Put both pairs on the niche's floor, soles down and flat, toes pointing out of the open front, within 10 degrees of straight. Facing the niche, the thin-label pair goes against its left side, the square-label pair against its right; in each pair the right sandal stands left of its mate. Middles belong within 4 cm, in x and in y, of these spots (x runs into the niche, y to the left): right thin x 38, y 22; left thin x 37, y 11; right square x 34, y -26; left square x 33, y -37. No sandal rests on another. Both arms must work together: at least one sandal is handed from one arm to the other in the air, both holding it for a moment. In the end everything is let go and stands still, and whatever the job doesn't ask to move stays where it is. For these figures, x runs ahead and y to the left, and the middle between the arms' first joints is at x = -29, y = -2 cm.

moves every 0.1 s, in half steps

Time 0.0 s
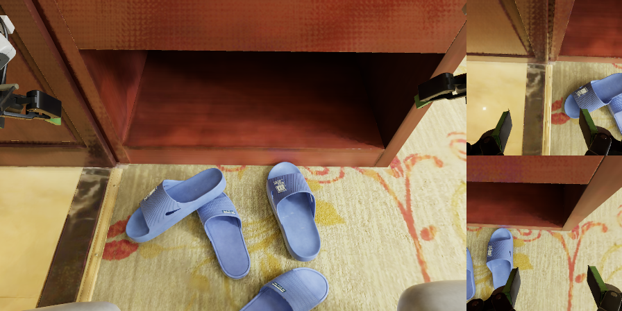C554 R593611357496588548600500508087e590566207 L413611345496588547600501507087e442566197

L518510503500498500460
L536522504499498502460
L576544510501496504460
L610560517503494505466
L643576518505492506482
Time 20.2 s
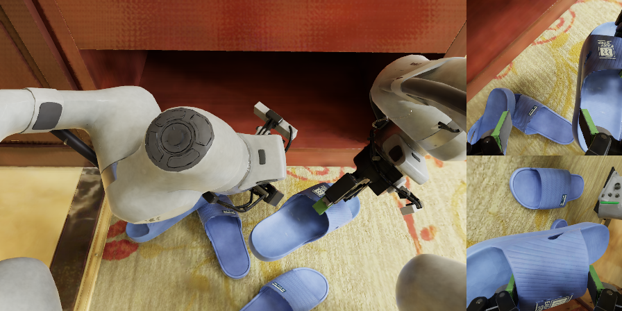C554 R546663327440574468441433455081e568543252 L511646336529587540574506433087e404546249

L494490492
L493488494
L495488496
L497492497
L498496499
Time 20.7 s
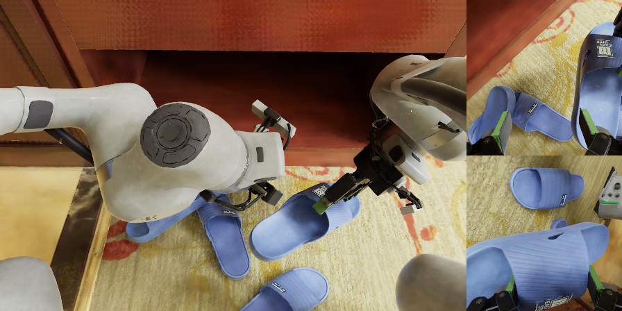C554 R546663327440574468441433455081e568543252 L510645336529587539574505433087e402547249

hold
L501506498
L501506498
L501506498
L501506498
L500504500
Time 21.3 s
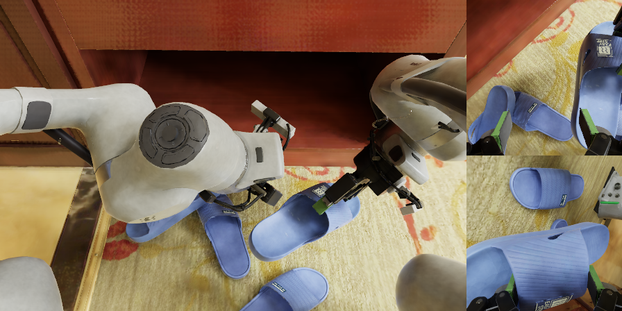C554 R546663327440574468441433455081e568543252 L510645335529587539574505433087e401548249

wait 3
R503494505503492497490 L483502508499498502500
R504492507506482493490 L463504514497496503500
R506484516512462487490 L417508526494490507500
R506478523518446482490 L379508538490484507500
R506472531522432481490 L344504544488480507500
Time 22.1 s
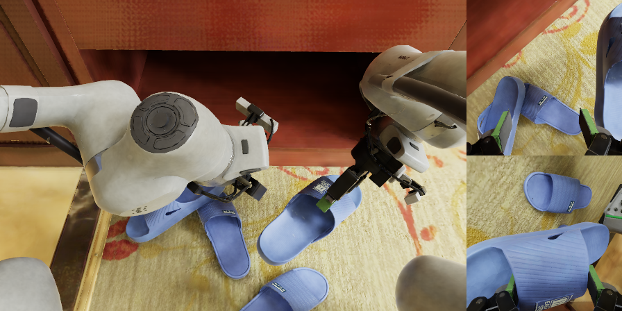C554 R548661329452580465446441440081e568544251 L499648340523590537578506437087e399549247

R503470534525422480490 L325500543488478507500
R502472536526418483490 L318498539486478504500
R505474535525414486490 L317496535486478504500
R505476535524414490490 L320494533486478504500
R506478535523414492490 L320492533486478504500
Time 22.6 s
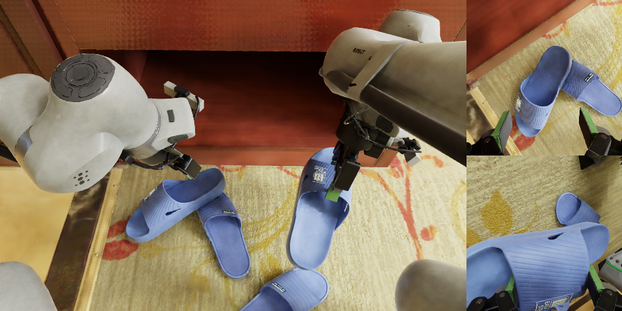C554 R550655335481591464480460410081e568544250 L466650348513595530586504449087e390556237

R508482536523412494490 L319486535486478506500
R508484536522412496490 L317480536486476506500
R509488534520412497490 L324476532484478506500
R509490534518412497490 L331474528484478506500
R511490532515412498490 L365476521488484505500e518492489
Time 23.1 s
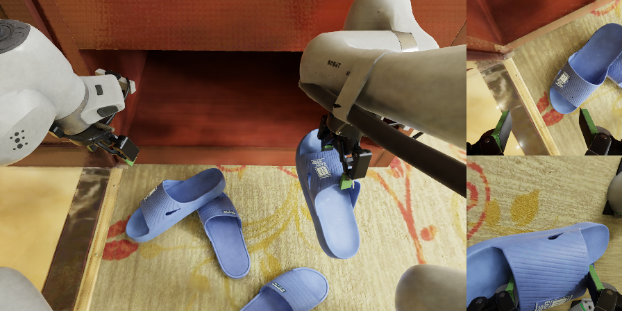C554 R552651342501596473531474408081e570544249 L434648353507598520592502462087e389559230

R512490531515412498490 L395478517491486504500e520488495
R514492529513414498490 L437486511494492505500
R517492528513414498490 L462492508494494505500
R519494526511414497490 L479496508496498505500
R522496525511412497490 L483496508496498505500
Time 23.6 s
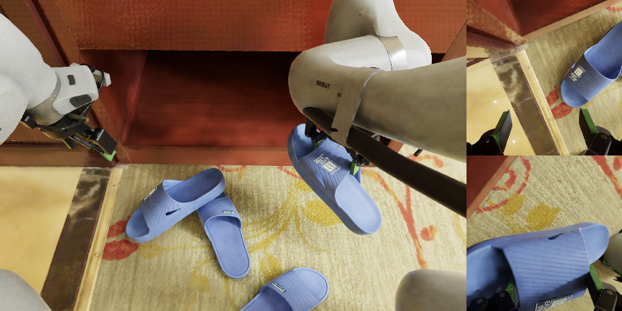C554 R554650348513598486575481436081e572544247 L425646354506598518594500465087e390560228

R527500522512412495490 L483496510
R530502519510414495490 L483496510
R532504518510414493490 L485496510
R534504518513414491490 L488498507
R534504518515414490490 L493498504
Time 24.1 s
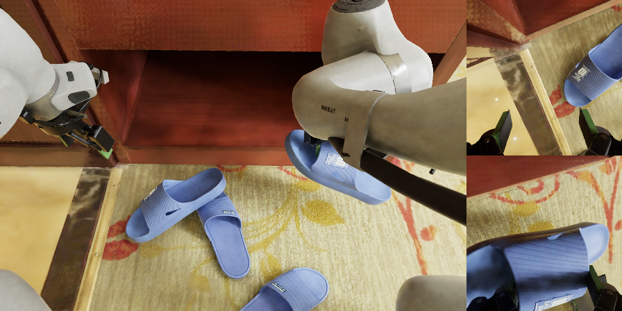C554 R557651354518598500597482484081e575544246 L423646355505598517594502466087e391558229

R537504517515414490490
R539506517516414488490 L504510501504510501500
R540506520518414487490 L510522503506518502500
R539508524518416487490 L519548507510538503500
R541510524520416487490 L525572514513552504500
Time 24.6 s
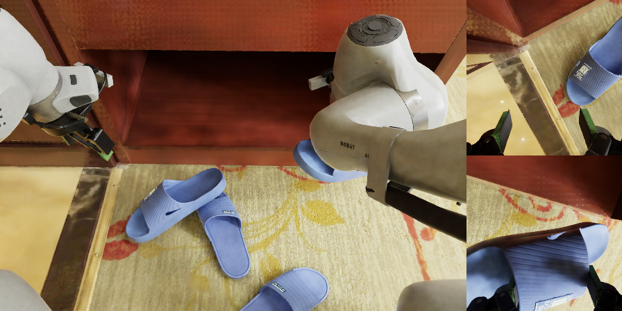C554 R562653361518596519591476534081e579544243 L424648356505598517590504456087e391557231

R542512529521418485490 L531596515517568505500
R541514531523418486490 L540606514520576504500
R541518537525420486490 L545602509522582502500
R540520541525420486490 L547596503522584502500
R540524549525422486490 L547582497525584501500
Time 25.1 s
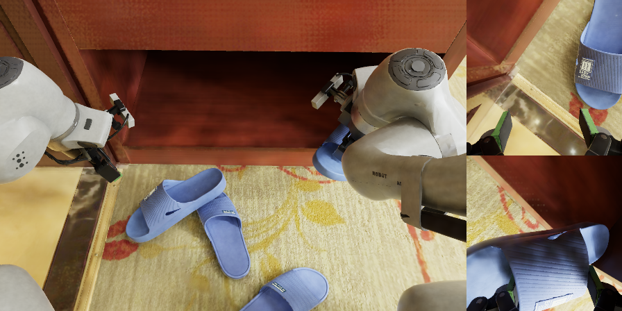C554 R569656370509591541561462570081e583543244 L427666358511597523559512420087e387557239

R538530557523424486490 L548574493526582497500
R538540576523426486490 L549562489529582494500
R540546591523430486490 L550552485529580492500
R544554613522436481490 L551540481529576487500
R545556632519442476490 L558528479530574484500
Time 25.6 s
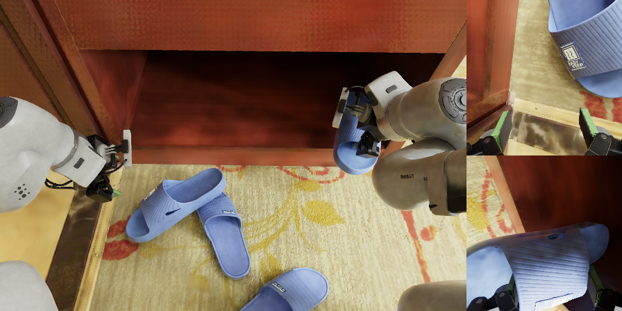C554 R578660383495582557522446581081e588541263 L428678356522594526514524404087e381562243

R540552643515456475490 L564516479529572477500
R537548646514466475490 L569506478531570473500
R529540631509478476490 L573498479530566467500
R517530615508486479490 L573494479529564465500e401682425
R504520588504492485490 L573488479528564462500e410694424
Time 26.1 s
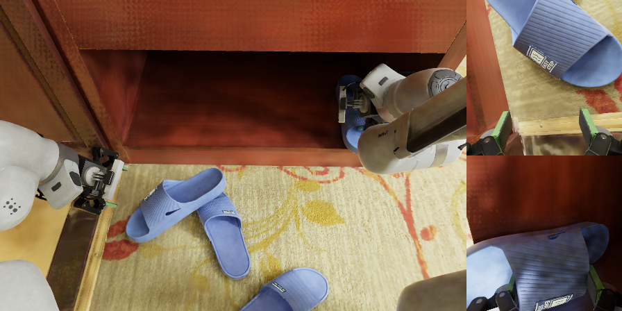C554 R585668405497580560499439580081e587544291 L430684352539589524476535409087e370576237

R495512569505496489490 L567482484526562460500
R496508551504500493490 L565474485526562453500
R500508542504500493490 L564472487525562451500
R504506528 L563470485522564446500
R505502520 L563470485520566445500
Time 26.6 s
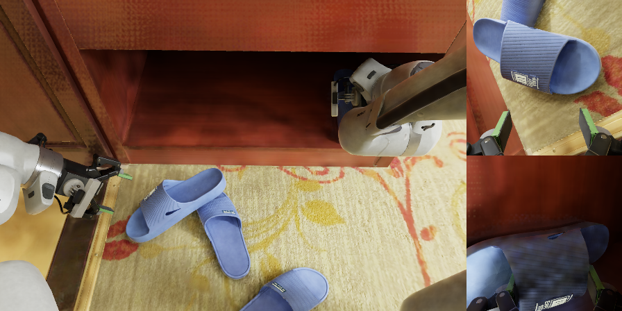C554 R585670413500579561495439579081e584546298 L432684347563577511452550428087e361600230

R505500512 L564472487516564444500
R504498509 L567476492512560445500
R502498509502502499514 L571488498507546454500e467588572
R502498509502502499506 L572498502504536464500e473560571
R500500508502500499506 L564502502502522478500
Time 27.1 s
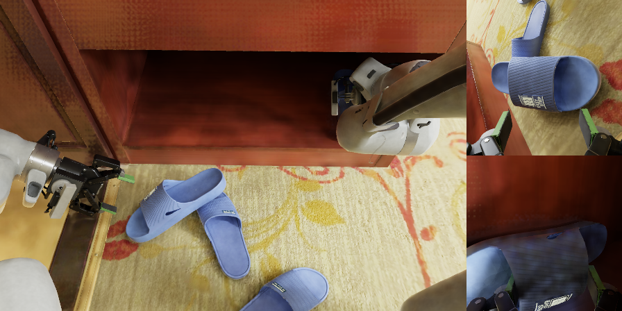C554 R585670414500579562495438579085e584547299 L436682345580559492447566447087e356614235

R499500504 L551500496500514485500
R502504501 L542496493499508489500
R502504499 L536494490500504492500
L534494489500504492500
L536494490500504492500
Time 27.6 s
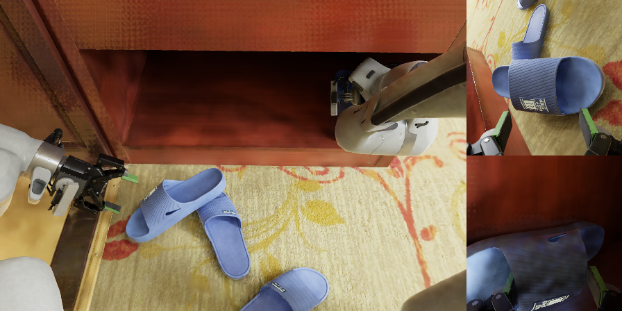C554 R585670414501578562495438578087e584547300 L438683345581558489446566448087e355614239

L536494492500504492500
L533494495500502492500
L523494500502500494500
L512496503
L503498505
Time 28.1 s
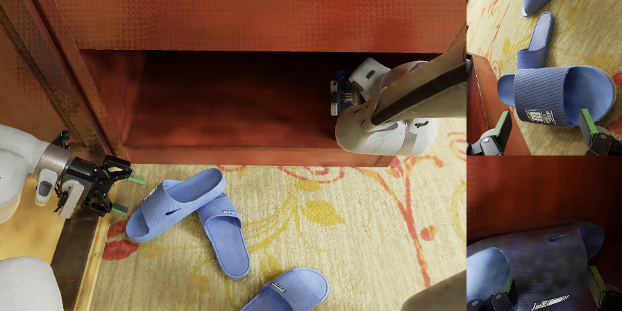C554 R585670414501578562495438578087e584547300 L443682344583554488448569450087e355617239

L497502503
L495504503
L493504502
L493504502
L493504502
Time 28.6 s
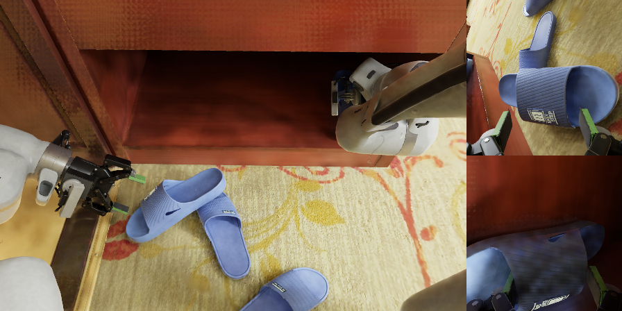C554 R585670414501578562495438578087e584547300 L443681344584554488449569449087e355618239

L494504500
L494506500
L496506499
L496504499
hold
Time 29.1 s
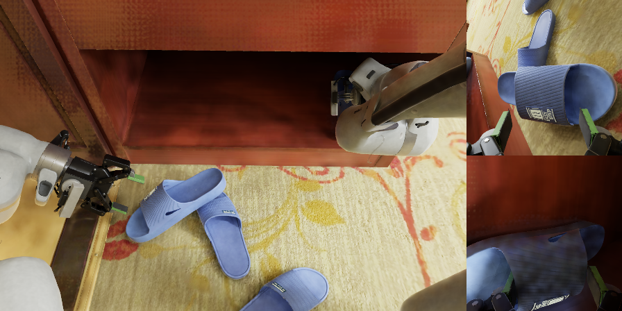C554 R585670414501578562495438578087e584547300 L442682344583554489448569449087e355618239

hold
hold
R498488491 L513508491
R499478483 L527514485
R499472468 L540520484
R498468456 L548524485
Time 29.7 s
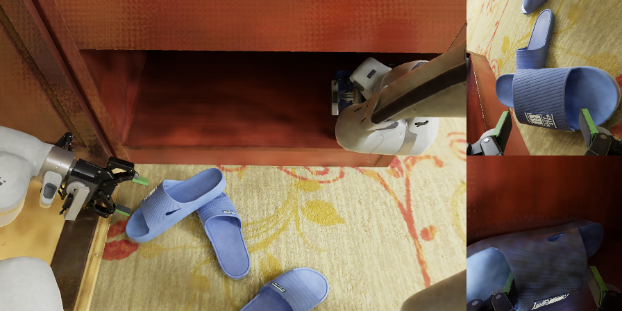C554 R586669414501578562495438578087e584547298 L445683343583555489448569449087e355618239

R496478420493496502500 L548516493e497484526
R495488386487494502500 L545508503e494478536
R502484351477492502500 L537502509
R509474326470490502500 L531498509
R513448325469490499500 L523498507
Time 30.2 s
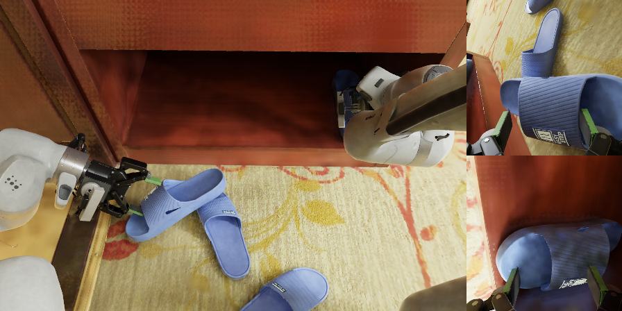C554 R586669398499584554492446584087e586543284 L453683344584554490449570449087e354619242

R514426329471492500500 L517498505
R513412339473496499500 L512500501
R513408348474498497500 L511502499e499464525
R507412352474502497500 L516508496e499464527
R504418356476506497500 L523514494
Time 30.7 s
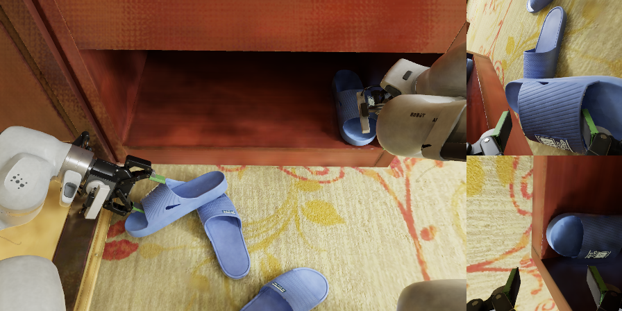C554 R588654375497593537490463592087e586543248 L455683345583554491449570450087e354618245

R499436360476510497500 L529520492
R496452363476514497500 L532526489
R496472384480514496500 L530526490
R499484404485512496500 L524526490
R504496435491508495500 L515520492
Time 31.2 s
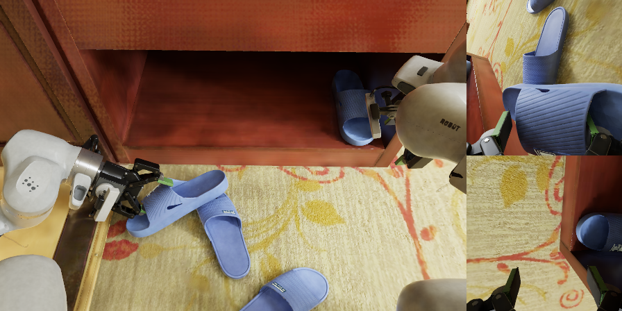C554 R585645357498597525494475597087e585551226 L459686344584554490449569449087e353617248

R509504455495506496500 L510518493
R509506469497506495500 L508518494
R510508474497506495500 L508516494
R509506476497506495500 L508516494499502502460
R511504476497506495500 L507514496499502502460
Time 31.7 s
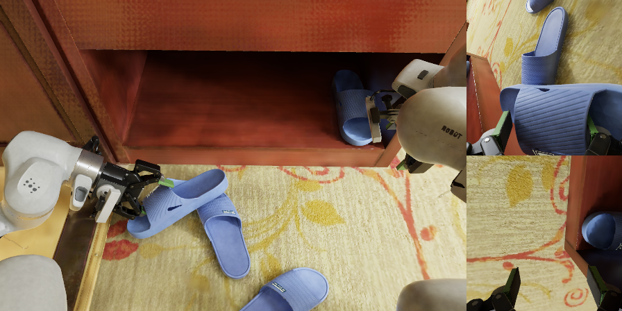C554 R585645354499597523495477597087e585553223 L459686344583554490449569449083e353616248

R508502479 L507512496499504502460e499484518
R504500485 L507510496499504502460
R502498492 L507510496499504502460
R499498496 L507510496500504500460
L507510496
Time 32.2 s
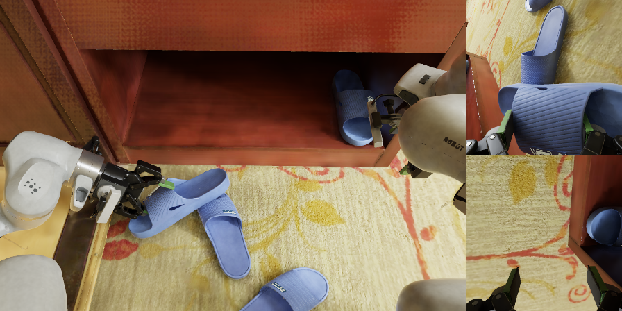C554 R586645352501597523497477597087e585555220 L459687344583555490449569449079e353615248

L507510496
R497502503 L507510496
R497502503 L507510496
R497502503 L507510496
R497502503 L507510496
R497502503 L507498496
R497502503 L507486496
R497502503 L515464500499500502490
R497502503 L522442504499496502490
R499502504 L527434508499494502490
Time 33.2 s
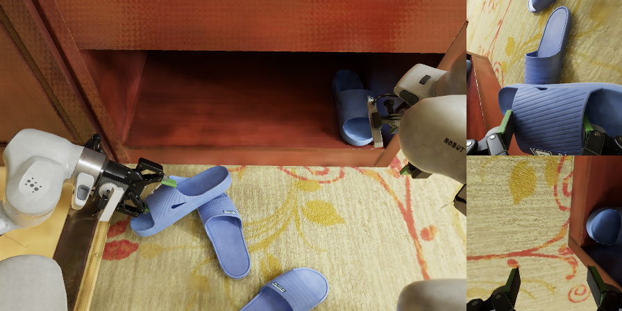C554 R586645352501597523497477597087e585555220 L462683345583555491449569449079e353614249

L526436510499490502490
L515454506498492501490
L506470502
L498480501
L495482503
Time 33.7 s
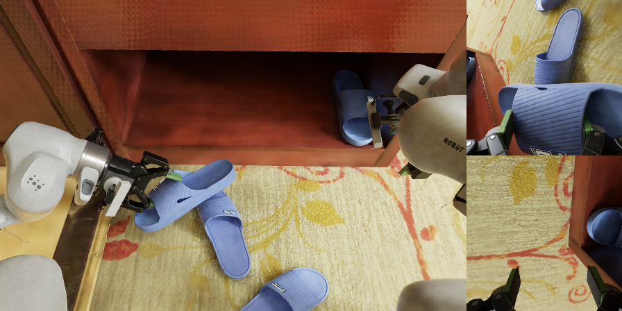C554 R586646352501597523497477597087e585555220 L465679345582557494449568447079e354611249

L497480503
R499498504 L497480503
R499496504 L496486501
R499496504 L494494498
R499498502 L497498497
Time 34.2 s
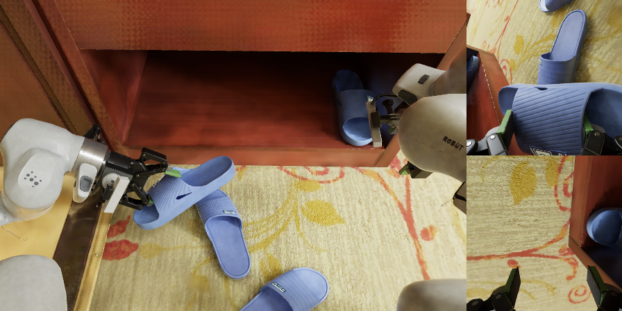C554 R586645352501597523497477597087e585554221 L464677346582556495450568446079e354610249

R499498502
R500500500
L501500496
hold
hold
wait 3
